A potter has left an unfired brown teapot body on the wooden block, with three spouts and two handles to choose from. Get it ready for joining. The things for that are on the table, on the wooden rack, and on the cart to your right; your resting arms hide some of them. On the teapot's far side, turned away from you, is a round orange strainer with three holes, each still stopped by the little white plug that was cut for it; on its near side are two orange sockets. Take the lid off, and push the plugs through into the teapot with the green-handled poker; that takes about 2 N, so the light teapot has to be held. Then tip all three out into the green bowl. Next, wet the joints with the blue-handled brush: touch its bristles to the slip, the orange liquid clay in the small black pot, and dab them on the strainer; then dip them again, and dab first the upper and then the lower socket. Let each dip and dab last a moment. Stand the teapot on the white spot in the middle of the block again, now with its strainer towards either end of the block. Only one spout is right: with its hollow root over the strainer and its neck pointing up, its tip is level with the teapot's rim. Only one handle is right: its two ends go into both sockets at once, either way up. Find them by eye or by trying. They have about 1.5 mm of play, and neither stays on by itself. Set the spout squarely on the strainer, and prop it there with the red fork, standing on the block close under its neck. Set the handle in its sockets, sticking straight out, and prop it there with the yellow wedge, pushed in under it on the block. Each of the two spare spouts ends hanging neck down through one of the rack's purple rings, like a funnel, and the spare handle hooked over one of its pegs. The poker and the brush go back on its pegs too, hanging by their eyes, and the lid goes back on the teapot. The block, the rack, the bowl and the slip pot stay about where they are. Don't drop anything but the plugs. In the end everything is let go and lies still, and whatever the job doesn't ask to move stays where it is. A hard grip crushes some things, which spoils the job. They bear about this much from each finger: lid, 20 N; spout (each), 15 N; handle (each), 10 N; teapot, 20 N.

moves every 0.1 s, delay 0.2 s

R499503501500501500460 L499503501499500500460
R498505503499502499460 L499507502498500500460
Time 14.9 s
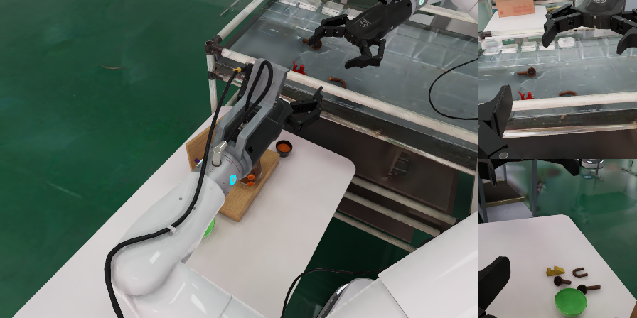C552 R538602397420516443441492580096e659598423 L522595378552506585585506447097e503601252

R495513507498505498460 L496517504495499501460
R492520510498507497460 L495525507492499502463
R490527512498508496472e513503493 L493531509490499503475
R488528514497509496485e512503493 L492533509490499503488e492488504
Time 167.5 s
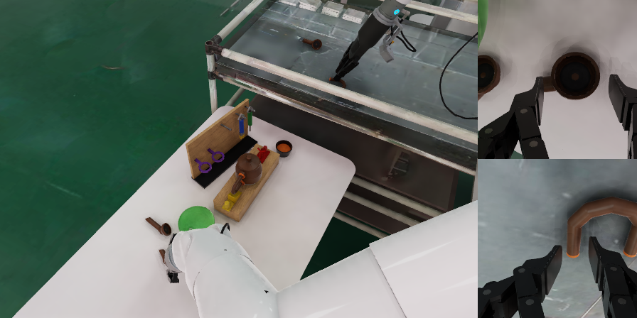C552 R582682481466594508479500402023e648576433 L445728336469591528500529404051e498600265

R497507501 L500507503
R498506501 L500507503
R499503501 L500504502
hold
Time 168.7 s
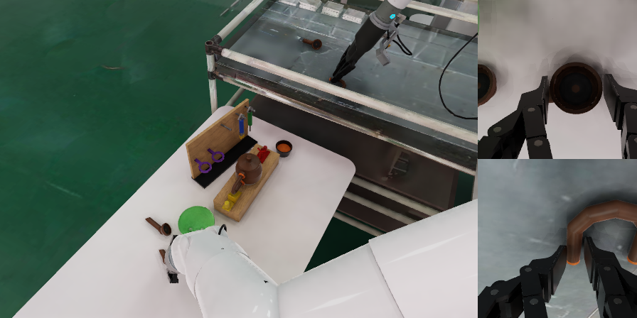C552 R581685481465593508479500402016e646578433 L445731337469591528499529404043e498602268

L500500500500500500495
L500500500500500500495
L500500500500500500495
L500500500500500500508
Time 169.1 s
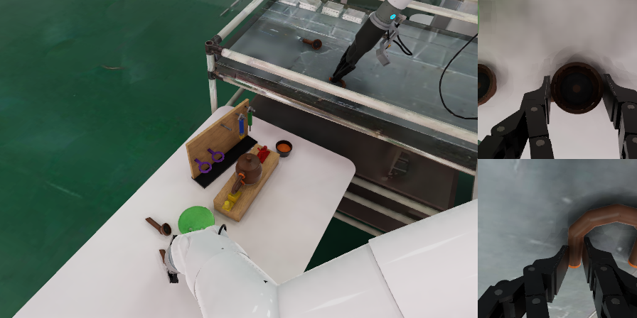C552 R581685481465593508479500402012e647578433 L444731337469591528499529404040e498602268

hold
hold
hold
hold
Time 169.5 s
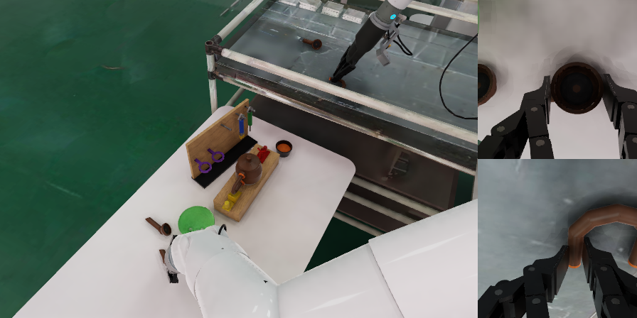C552 R581685481465593508479501402012e647578433 L444731337469591528499529404040e498602268

R500496500 L500495500
R500492500 L500491500
R500486500 L498484502501499500500
R500483500499502500500 L498480503
R497486502498505502500 L500477508503497498500
R495491504498507504500 L502477512506495496500
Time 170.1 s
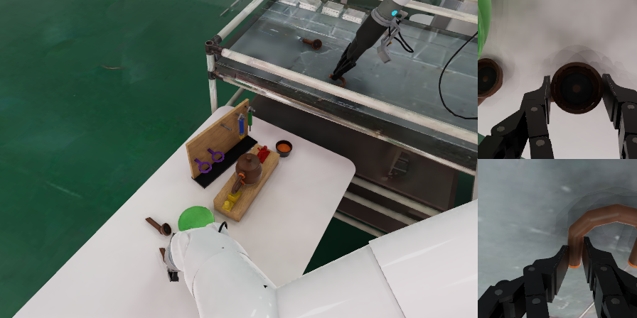C552 R581682481465593508479500402012e647576433 L445729337470591528500529404040e498600266

R492493504497510505500 L503475519508493494500
R490494504496512506500 L504472522508492494500
R491495502497508505500 L503477520506494495500
R493495501496507504500 L504479519506495495500
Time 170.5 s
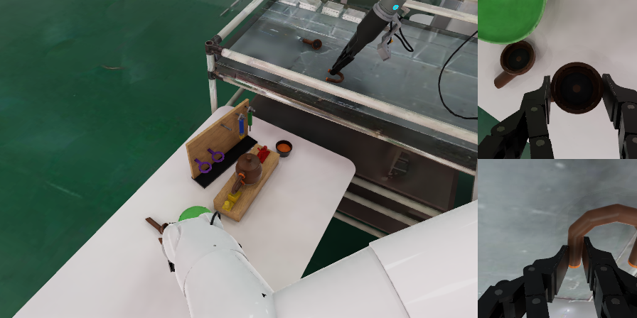C552 R578677482460591509466494406012e649575433 L446718343473590533509537408040e496595264

R490494501495509505500 L505476521508493495500
R488493501495510506500 L505472526509493494500
R493496500497506503500 L503483515505496497500
R493495500496507503500 L502483516505496497500
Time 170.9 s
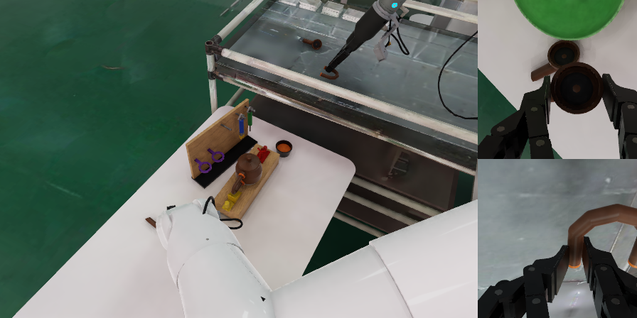C552 R573674483455589509455486412012e649576433 L448708352477589540521545413040e495593263

R487491499494510505500 L505480522506495495500
R487491498494509505500 L504479524507494495500
R486491497493510506500 L506482523506496496500
R482489496491513507500 L508485522506496495500
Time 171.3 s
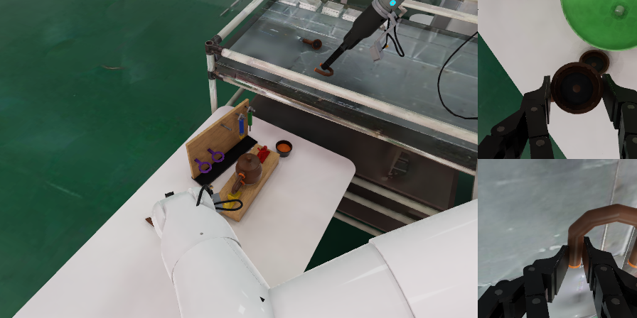C552 R570672483451587509447478418012e650576433 L449701358479587545529549418040e494591263

R480486494490513507500 L505487519505497496500
R479486492489513506500 L503492512503498498500
R478486490488513506500 L501496505505482489500
R476485488489512506500 L501498503509466479500
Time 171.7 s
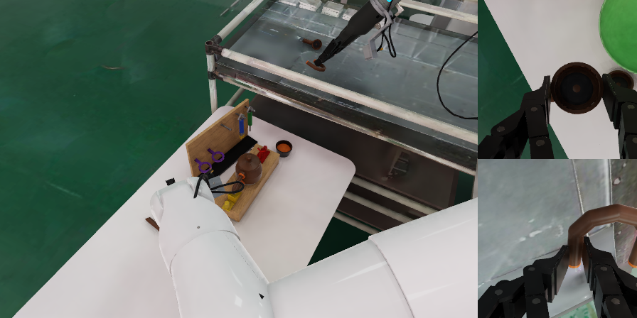C552 R562667482444582507435461435012e650576433 L452695367482584550537553424040e494591265

R476486487488512506500 L501500501509462477500
R477487487488512506500 L500501499508461477500
R477488486488512505500 L500499501509462477500
R476488485488511505500 L502499502509463477500e505511501
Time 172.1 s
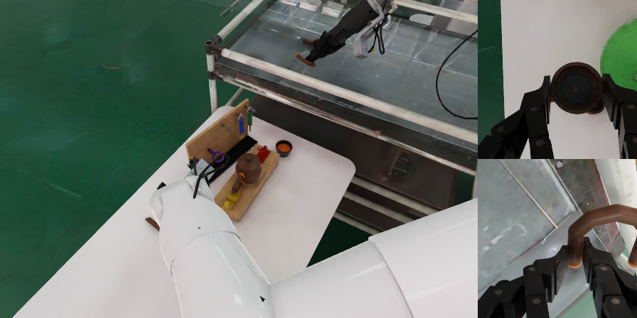C552 R553661478438578505428445458012e650576433 L450694367481584551581542460040e494592265

R477489485487512504500 L501501501509462477500e505512501
R477491483487512504500 L501501501509461477500
R476492481488511504500 L502499503506478486500
R478493481487511504500 L503496508503495496500
